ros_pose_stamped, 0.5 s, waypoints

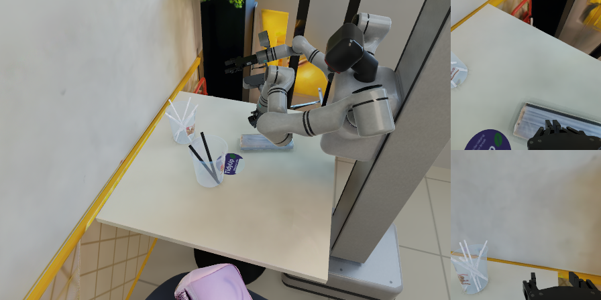R 510 -326 199, 92 26 -30, 27 -96 -1, 64. L 320 -71 109, 21 -29 -93, -81 -59 0, 8. Camera 166 910 963, 20 -67 -71, -96 -28 0
right_pose: {position: {x: 0.5105, y: -0.3256, z: 0.1985}, orientation: {x: -0.799, y: -0.107, z: -0.585, w: 0.087}}
right_gripper: {position: 0.0642}
left_pose: {position: {x: 0.3204, y: -0.0707, z: 0.1088}, orientation: {x: 0.877, y: -0.446, z: 0.161, w: 0.081}}
left_gripper: {position: 0.0079}

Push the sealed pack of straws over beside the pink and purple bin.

left_pose: {position: {x: 0.3636, y: -0.1201, z: 0.0677}, orientation: {x: 0.877, y: -0.445, z: 0.162, w: 0.079}}
left_gripper: {position: 0.0070}
